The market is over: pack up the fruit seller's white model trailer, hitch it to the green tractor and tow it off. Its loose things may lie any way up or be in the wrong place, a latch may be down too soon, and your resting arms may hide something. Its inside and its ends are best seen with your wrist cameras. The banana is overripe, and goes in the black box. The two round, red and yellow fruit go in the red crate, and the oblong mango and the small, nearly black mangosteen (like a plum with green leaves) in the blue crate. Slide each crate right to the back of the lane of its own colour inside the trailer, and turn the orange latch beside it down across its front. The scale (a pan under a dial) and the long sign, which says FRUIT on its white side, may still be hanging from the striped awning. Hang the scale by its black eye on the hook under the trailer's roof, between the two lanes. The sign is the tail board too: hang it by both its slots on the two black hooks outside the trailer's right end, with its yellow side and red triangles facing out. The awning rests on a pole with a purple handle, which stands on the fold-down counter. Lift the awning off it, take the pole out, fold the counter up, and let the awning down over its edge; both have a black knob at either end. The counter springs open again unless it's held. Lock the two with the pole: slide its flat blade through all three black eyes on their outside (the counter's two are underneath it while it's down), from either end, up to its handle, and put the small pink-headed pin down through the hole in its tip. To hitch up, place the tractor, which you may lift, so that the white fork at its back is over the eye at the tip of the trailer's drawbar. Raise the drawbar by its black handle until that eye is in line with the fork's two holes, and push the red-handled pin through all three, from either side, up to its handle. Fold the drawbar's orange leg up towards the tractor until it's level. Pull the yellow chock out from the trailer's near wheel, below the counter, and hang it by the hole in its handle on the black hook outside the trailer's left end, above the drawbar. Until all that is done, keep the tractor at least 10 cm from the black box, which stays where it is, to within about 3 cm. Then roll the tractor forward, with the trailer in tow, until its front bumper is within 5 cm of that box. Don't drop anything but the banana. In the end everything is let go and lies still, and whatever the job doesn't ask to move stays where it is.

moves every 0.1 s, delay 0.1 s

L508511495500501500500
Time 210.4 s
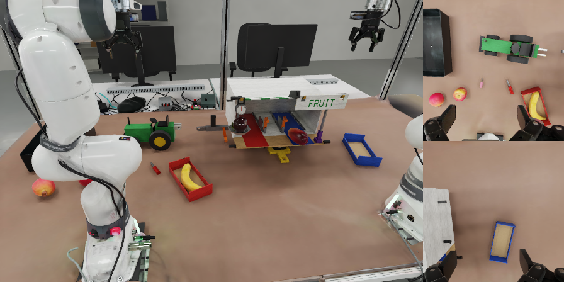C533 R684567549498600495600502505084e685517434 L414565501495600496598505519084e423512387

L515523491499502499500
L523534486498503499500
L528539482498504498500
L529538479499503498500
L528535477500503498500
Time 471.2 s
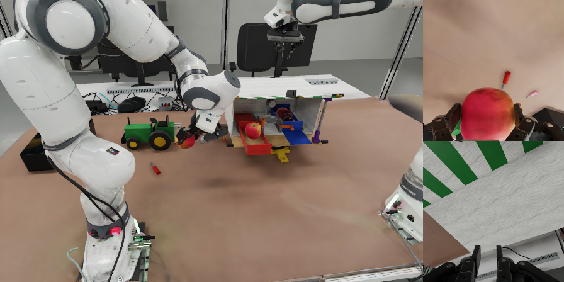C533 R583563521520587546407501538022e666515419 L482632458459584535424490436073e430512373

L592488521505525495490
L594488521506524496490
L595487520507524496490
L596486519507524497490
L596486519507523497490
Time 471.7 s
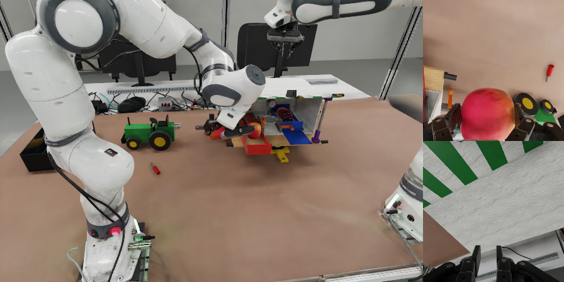C533 R583563521520587546407501538022e666515419 L513624462476581553407497462073e436513379

L593487518507522497490
L591488517508522497490
L583492515507519498490
L575495513505516498490
L562500511503510498490
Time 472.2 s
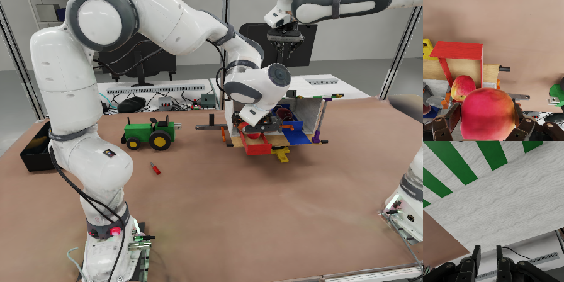C533 R583563521520587546407501538022e666515419 L541616465493576565401501487073e443515387

L552504511502506499490
L536506510501503499490
L525507509
L517507508
L513505507
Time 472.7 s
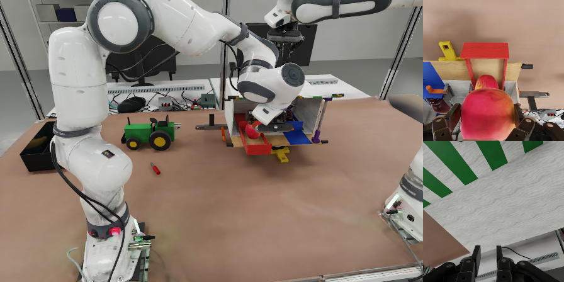C533 R583563521520587546407501538022e666515419 L551616466496576565400502492073e448518393

L511504506
L510504504
L509504504
L508503503
L508503503
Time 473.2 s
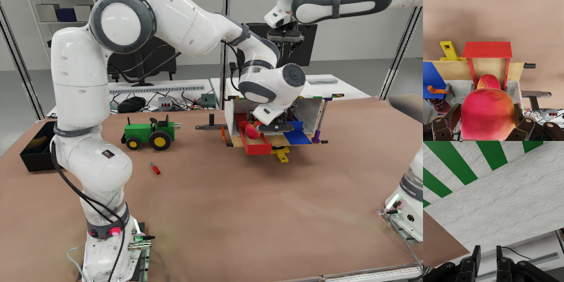C533 R583563521520587546407501538022e666515419 L553616467497575566400502493073e449518394

L507504503
L507504503
L507504503
L507504503
L507504503
L507504502
L505503502
L503502501
hold
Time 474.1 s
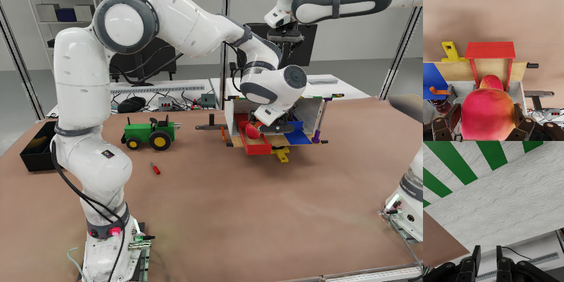C533 R583563521520587546407501538022e666515419 L554618467497575566400501494073e450519395

hold
hold
hold
L500506506
L500512512
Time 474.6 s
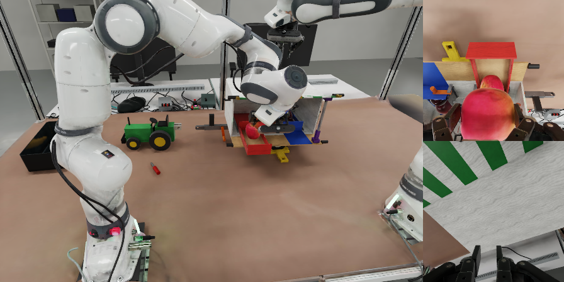C533 R583563521520587546407501538022e666515419 L555617468497575566400502493073e451520396

L500520517
L500525520
L502528521
L503528521
L504527521
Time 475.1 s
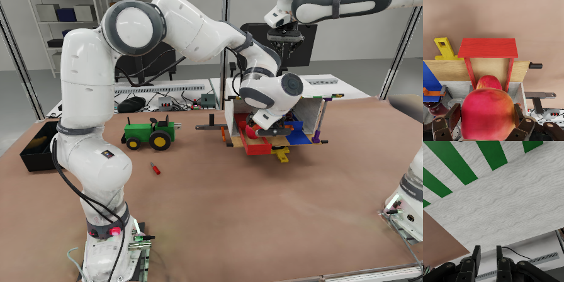C533 R583563521520587546407501538022e666515419 L553625475495574567400501492073e454522401

L503527520
L504528517
L503529514
L504531509
L504532505
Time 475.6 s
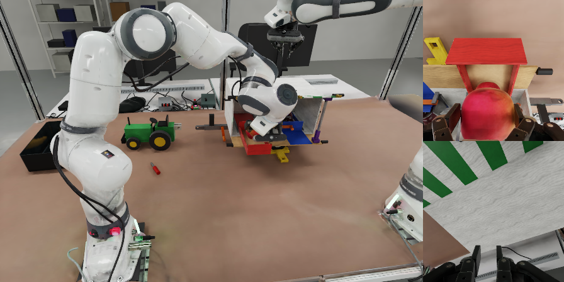C533 R583563521520587546407501538022e666515419 L553635481495574567400501492073e457527407

L504531503
L504530502
L504520501
L505511500
L504503500
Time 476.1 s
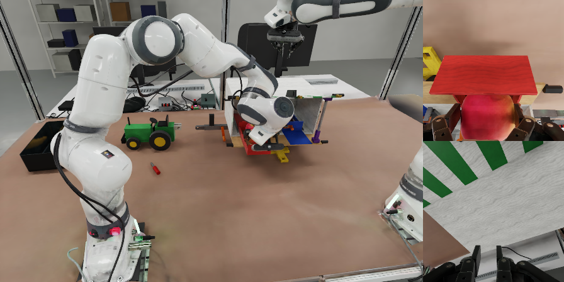C533 R583563521520587546407501538022e666515419 L553646482495574567400501492073e460530411

L504499500
L503498500
L502499500
L502500499499501498514
L502500499499501499511
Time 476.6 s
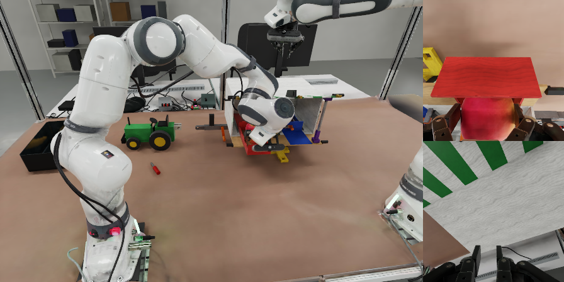C533 R583563521520587546407501538022e666515419 L554645482496574567400502492073e461531412

L501500499500501499511
L501500499500501499507
hold
hold
hold
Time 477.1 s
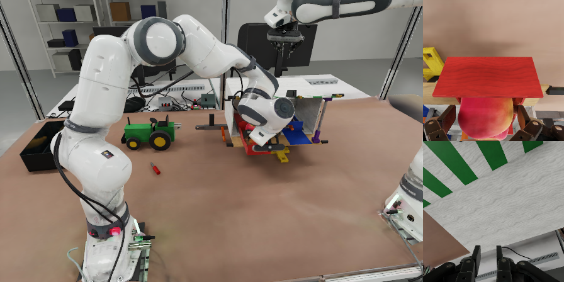C533 R583563521520587546407501538022e666515419 L554645482496574567400502492084e461531412

hold
hold
hold
hold
L498499499
L498499499
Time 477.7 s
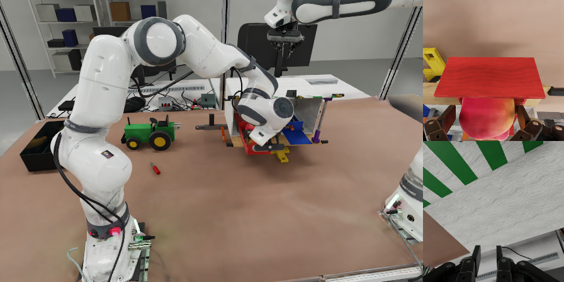C533 R583563521520587546407501538022e666515419 L554646482497575567400502493084e461531411

L498499499
L498499499
L498499499
L498499499
L498499499
L498499499
L498499499
L498499499
L499498500
L499498500
L499498500
L499498500
hold
L500489492
L501480483
L501473471
L501470461
L499474452
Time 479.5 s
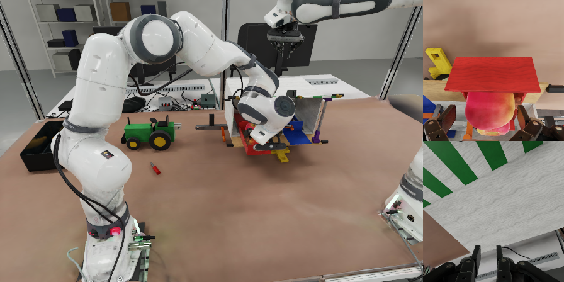C533 R583563521520587546407501538022e666515419 L556640477499574567400504494084e459528408

L497480447
L496488451498498503500
L495493458498498503500
L496500471497497505495
L496504480496496507495
